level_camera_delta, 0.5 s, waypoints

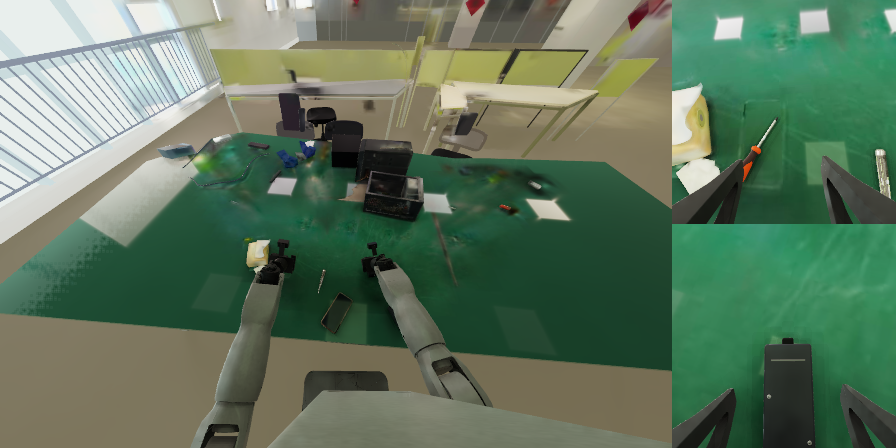R 180 894 471, -13 81 57, 97 0 22, 76. L -226 767 425, 2 68 74, 99 9 -12, 57. Base. Camera 959, 0 78 63, 100 0 0

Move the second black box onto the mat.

R507541494498501500450 L445553506486533500501 B500500500
